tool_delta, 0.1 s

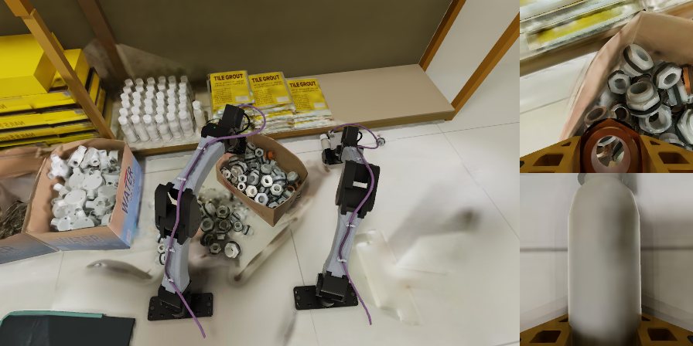R 300 950 724, -12 82 56, 98 3 17, 27. L -91 779 644, 6 83 55, 99 3 -15, 32. Camera 968, 0 83 56, 100 0 0

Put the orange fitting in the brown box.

R526493516506500494473 L478550524489493514468
